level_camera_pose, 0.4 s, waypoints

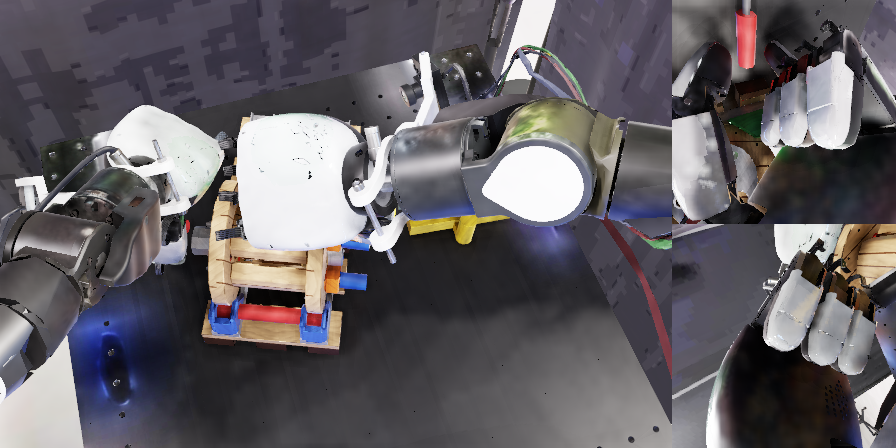R -14 567 322, 0 100 0, 100 0 -10, 11, tips 33 88 69, 33 51 73, 25 75 6, 39 75 -6, 52 74 -22. L -156 681 384, 15 99 -2, 14 0 99, 28, tips 23 -95 69, 22 -40 71, 23 -72 9, 39 -70 -3, 56 -67 -12. Camera 698, 0 87 49, 100 0 0
R497642331500600500600500490011t500500500i500500500m500500500r500500500l500500500 L461670346515599498514500599028t500500500i500500500m500500500r500500500l500500500

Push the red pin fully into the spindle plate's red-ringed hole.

R496642330500600500600500490000 L461672346516599498513500599000t501509497i500492497
